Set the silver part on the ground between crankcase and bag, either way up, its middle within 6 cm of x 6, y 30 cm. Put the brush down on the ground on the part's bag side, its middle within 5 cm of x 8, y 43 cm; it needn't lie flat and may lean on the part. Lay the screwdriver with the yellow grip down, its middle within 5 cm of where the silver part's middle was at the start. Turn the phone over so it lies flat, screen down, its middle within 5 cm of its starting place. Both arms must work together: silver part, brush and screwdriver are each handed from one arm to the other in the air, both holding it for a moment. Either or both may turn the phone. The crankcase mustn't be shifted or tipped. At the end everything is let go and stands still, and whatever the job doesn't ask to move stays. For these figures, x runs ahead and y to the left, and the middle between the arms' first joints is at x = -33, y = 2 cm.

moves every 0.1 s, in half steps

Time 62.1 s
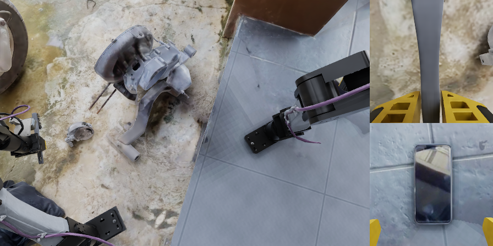C575 R639673324517591538591501458092 L365724284500600505597499525015

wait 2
R505524503 L499512502
R510548506 L499524502
R513574510 L499538502
R515582514 L495542504
R519576514501504494500 L491540511505500503490
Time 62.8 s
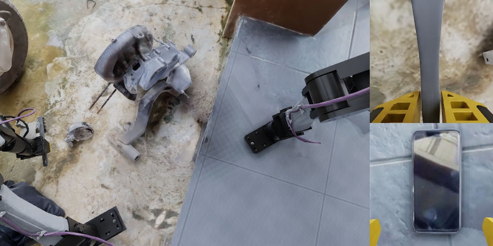C575 R638688324513592537591504459092 L367731282503600501597497525015

R524558515501504491500 L486530515506500506490
R525546513502504489500 L485528517507500507490
R524538510502504489500 L485524517507500507490
R518534509500504493500 L485522517507500507490
R515524507499504494500 L487516513506500506490
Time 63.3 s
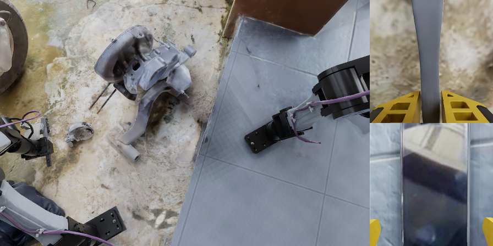C575 R639696325515591538591503458092 L366736282502600502597497525015

R515518507499504494500 L487514513506500506490
R511516505 L490514513507500504490
R507520504 L490516513505500503490
R505520503 L491516511505500503490
R505518503 L488514511504500505490
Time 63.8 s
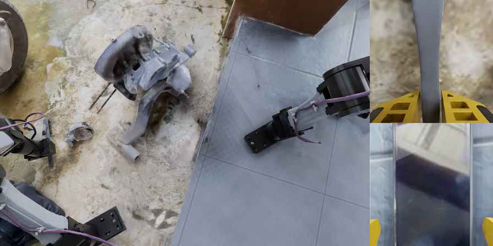C575 R640700326516591538591501458092 L367740282502600502597497525015

R508516503 L486510515506500506490
R506516501 L486510515506500506490
R505512503 L485504517506500506490
R503508502 L486502515506500506490
R503502502 L486498515506500506490
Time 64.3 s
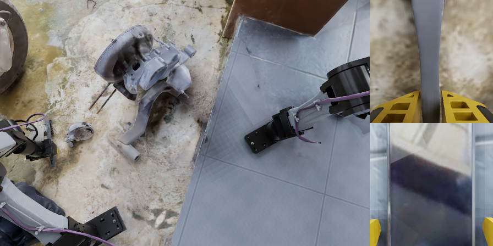C575 R640702326517591539591501458092 L367742282502600502597497525015

L485496517506500506490
L486496515507500504490
L488496516507500504490
L489496514505500503490
R502502497 L489496510
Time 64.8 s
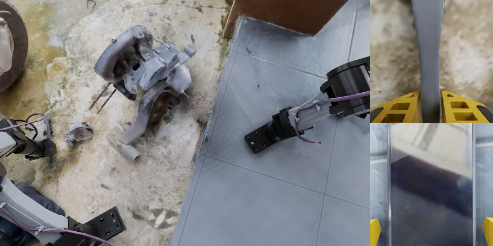C575 R640702327517591538590501457092 L366742283501600503597498525015

R502502497 L492498509
L493496507
L493498507
L494498506
L495498504
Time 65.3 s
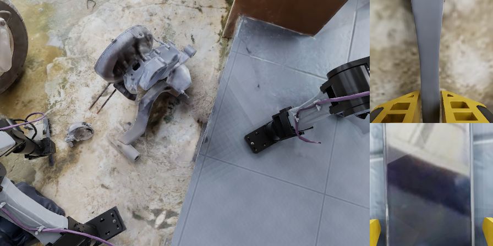C575 R640702326518591537590500456092 L365742284500600504597499525015

hold
hold
hold
hold
R500500500500498500460 L500500500500500500528
R502500501500498500460 L500500500500500500528
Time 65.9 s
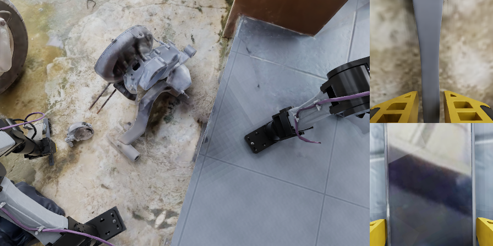C575 R640702326517591537590500457078 L365741284500600504597499525040

R502500501500498500460 L500500500500500500522
R502500501500500500460
R502500501500500500460
hold
R496452502500498500490 L504452500502502501500
R492404505 L509404501501504503500
R468370513501490498490 L531364500504516505519
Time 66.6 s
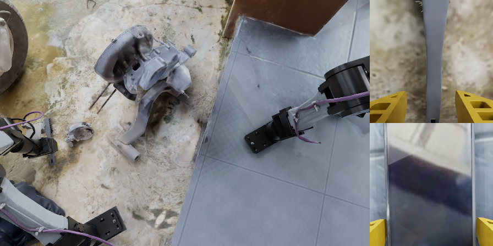C575 R639698326515592536590502457078 L364737284499600506597500524045

R446348523503482495490 L557338496505528508519
R418356526504476493490 L589348485503540507510
R394376523503472499490 L617372479500548504500
R381388517503470502490 L630394470498552503500
R380392515504470500490 L630404466500552504500
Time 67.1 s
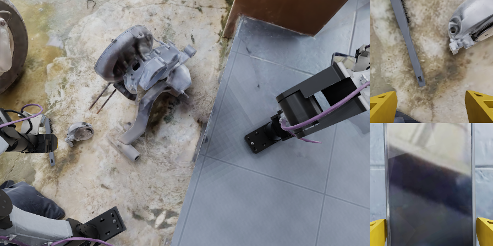C575 R625675332514591540596497473078 L378709286493599515600507500059

R387390512509468494490 L623406466503552507500
R388392510513468491490 L619408468506552509500
R400408506511472493490 L606418467506548509500
R411422503512474496490 L597430466507544507500
R427438499511480497490 L581448465506536506500
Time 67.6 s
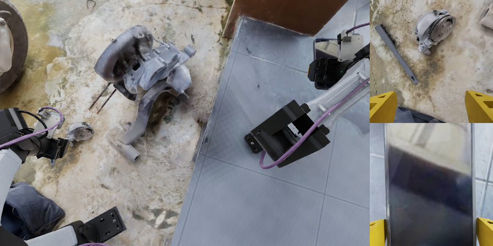C575 R607661334509589545600493493078 L397691285491596526594517471059

R433446498513482499490 L579452464506536506500
R432448500514480497490 L581450465508536505500
R440450502515482498490 L572456467508532505500
R436454500514480500490 L572454467512534507500
R433456501516478501490 L575456467512536507500
